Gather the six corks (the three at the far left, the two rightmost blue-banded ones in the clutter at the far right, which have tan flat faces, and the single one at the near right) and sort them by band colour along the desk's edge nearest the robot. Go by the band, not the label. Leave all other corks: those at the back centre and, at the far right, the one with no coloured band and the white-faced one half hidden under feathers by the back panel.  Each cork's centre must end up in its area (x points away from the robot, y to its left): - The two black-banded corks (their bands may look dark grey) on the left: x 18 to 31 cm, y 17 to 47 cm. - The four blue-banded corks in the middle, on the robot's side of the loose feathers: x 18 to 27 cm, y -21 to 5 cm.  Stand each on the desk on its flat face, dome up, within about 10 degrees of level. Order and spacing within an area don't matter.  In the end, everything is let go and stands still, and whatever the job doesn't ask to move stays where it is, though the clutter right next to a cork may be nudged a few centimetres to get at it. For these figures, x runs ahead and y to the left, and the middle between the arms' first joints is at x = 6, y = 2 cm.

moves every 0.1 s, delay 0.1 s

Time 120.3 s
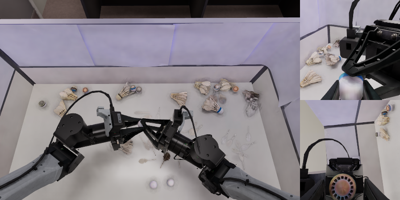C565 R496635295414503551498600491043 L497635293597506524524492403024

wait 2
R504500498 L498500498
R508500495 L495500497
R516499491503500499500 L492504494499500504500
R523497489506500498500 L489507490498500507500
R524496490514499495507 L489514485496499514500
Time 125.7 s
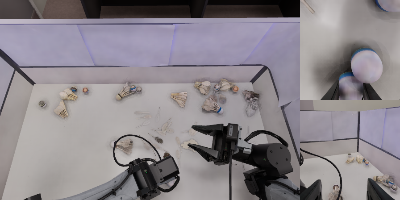C565 R530629284404491527527500596050 L498687254503600498541497409024

L496501499
L496501499
L496501499
L496501499
L496501499
L496501499
L496501499
L497501499
L498501499
hold
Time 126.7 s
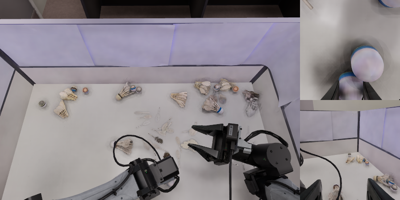C565 R530629284404491527527500596050 L498687254502600498541497409024

hold
L499501500500500501519
L499501500500500501519
L500500500500500500512
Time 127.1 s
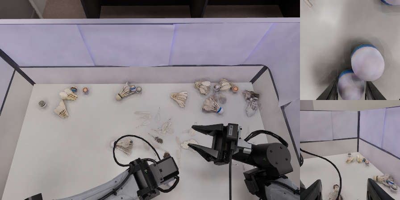C565 R530629284404491527527500596050 L497687253500600497541497409042

L503498501
L504497502
L504497502
L503492501
L503486501
L500471500
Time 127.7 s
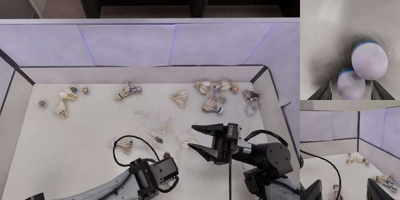C565 R530629284404491527527500596050 L496688253499600496541497409042

L500457500502499497500
L496444502502499495500
L492435504503498494500
L480437512504495494508
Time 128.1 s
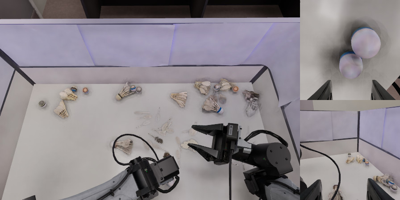C565 R530629284404491527527500596050 L494678252498600496541497409042

L470444519505492494508
L461459527505490495500
L459471529505490496500
L460480527505491497500
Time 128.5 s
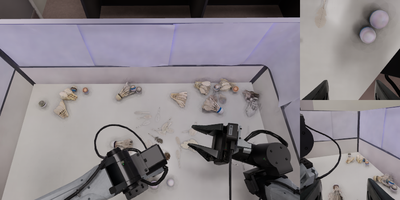C565 R530629284404491527527500596050 L483664260502600500553499415050

L463486526506492496500
L464488526507492495500
L466488528508492494500
L481488523508496493500
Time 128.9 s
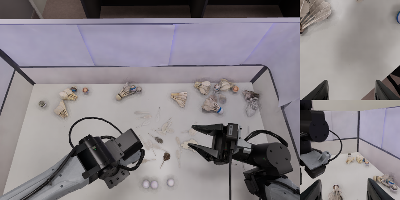C565 R530629284404491527527500596050 L470663265500600501561501421050

L482489524508496493500
L479490526509496493500
L472491529509494493500
L480489525509496493500
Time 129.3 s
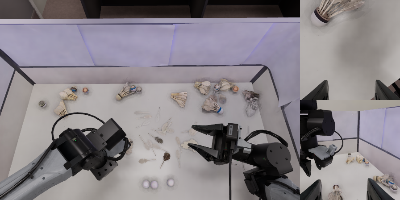C565 R530629284404491527527500596050 L461663271501600504568502427050

L481489526509496493500
L479490528510496493500
L472491530510494494500
L479489525509495494500
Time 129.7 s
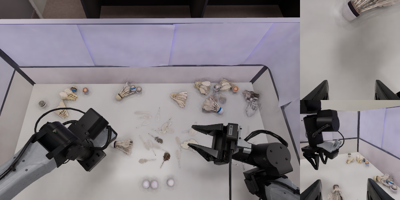C565 R530629284404491527527500596050 L451663278502600507574503433050

L481489526510496494500
L478489527510496494500
L472490531510494494500
L479489525510496494500
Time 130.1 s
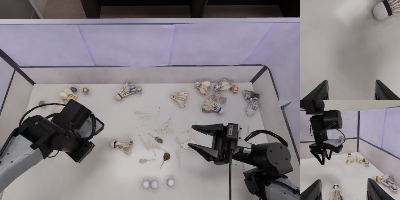C565 R530629284404491527527500596050 L442663284502599511580505440050

L481489525510497494500
L479489526511497495500
L473489532511494494500
L479489527510496495500
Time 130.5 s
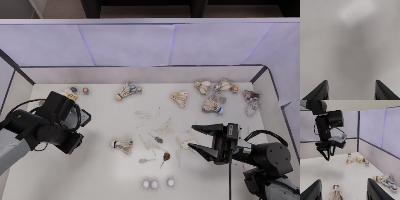C565 R530629284404491527527500596050 L433663291502599515585506447050

L481489527510496495500
L480490529511496494500
L474490534511495494500
L480490530510496495500
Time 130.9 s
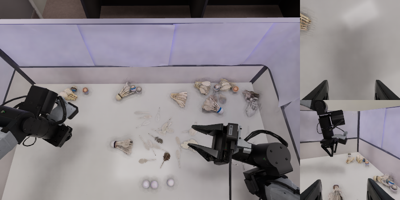C565 R530629284404491527527500596050 L423663296502598519589506456050

L482490532510497495500
L481490535511496495500
L474489539512495495500
L479489533511496496500
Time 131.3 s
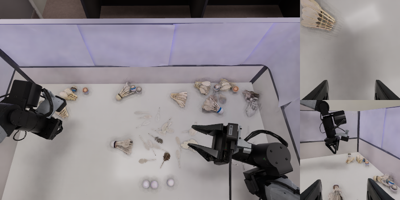C565 R530629284404491527527500596050 L414663302502598521593506464050

L480489534511496496500
L479489536512496496500
L473490541512494495500
L478490534512496496500
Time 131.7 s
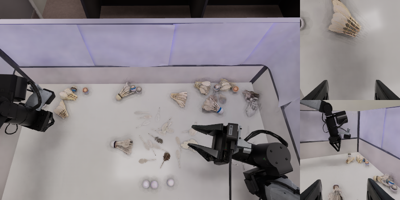C565 R530629284404491527527500596050 L405663308501597525596506472050

L478490534512496496500
L479491534512497497500
L476491538512496497500
L478492534512496497500
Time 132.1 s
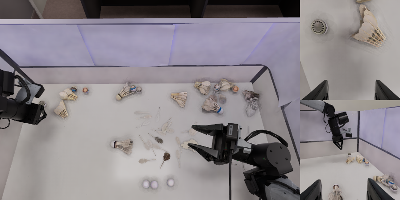C565 R530629284404491527527500596050 L397664314501596528598505480050

L482493531511497498500
L488494528511499498500
L490494528511499498500
L491494526510499498500
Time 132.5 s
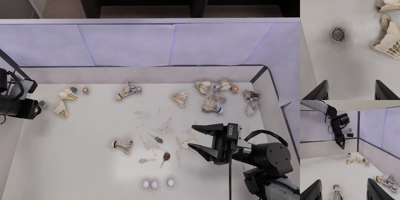C565 R530629284404491527527500596050 L392667318500596530599505485050

L492493525510500498500
L493491524510500498500
L496490521510501498500
L497491520510501499500
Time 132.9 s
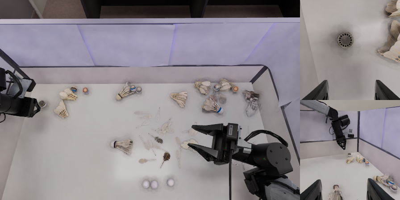C565 R530629284404491527527500596050 L389669320500595530599504486050

L498493520510501499500
L498496520509501499500
L499496518508501499500
L499495516508501499500
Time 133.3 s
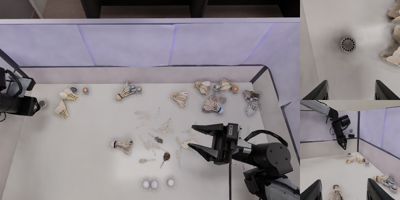C565 R530629284404491527527500596050 L389670322500595532599505487050

L499492515508501499500
L499490515508501499500
L499491514508501499500
L499491514508501499500
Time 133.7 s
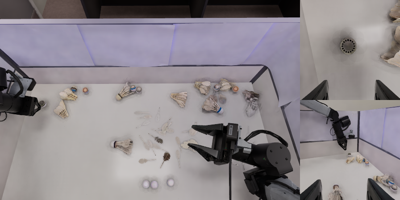C565 R530629284404491527527500596050 L389670322500595532599505487050

L499491514508501499500
L499491514508501499500
L499491513508501499500
L500492512507501499500
L500492510506501499500
L500493509505501499500
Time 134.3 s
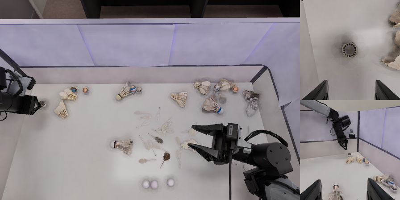C565 R530629284404491527527500596050 L389669323500594534599505487050

L500493508505501499500
L500493508505501499500
L500493508505501499500
L500493508505501499500
L500493508505501499500
L500493508505501499500
L500494506504501499500
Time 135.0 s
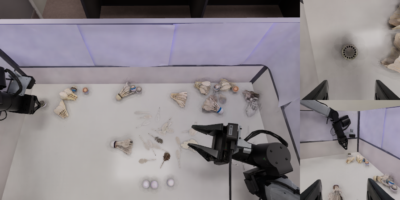C565 R530629284404491527527500596050 L389669325501593536599504487050

L500495504
L500496502
L500496502
L500496501
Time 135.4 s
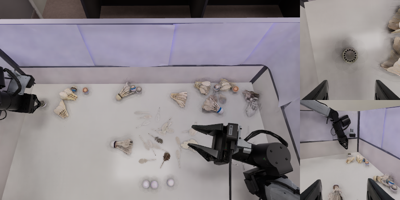C565 R530629284404491527527500596050 L389669325502593538599504486050

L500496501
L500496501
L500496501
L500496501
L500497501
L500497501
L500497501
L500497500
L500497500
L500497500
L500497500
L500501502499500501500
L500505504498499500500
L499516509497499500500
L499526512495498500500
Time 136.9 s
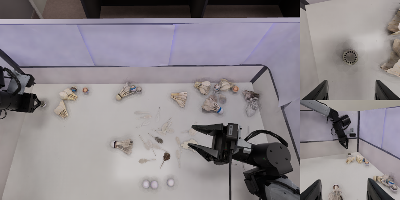C565 R530629284404491527527500596050 L388668327501592539599504486050

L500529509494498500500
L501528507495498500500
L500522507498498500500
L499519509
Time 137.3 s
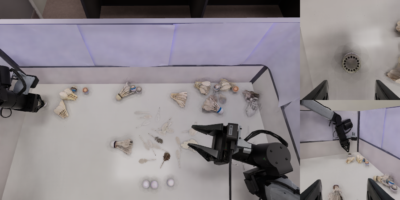C565 R530629284404491527527500596050 L388676328502594534599502486050

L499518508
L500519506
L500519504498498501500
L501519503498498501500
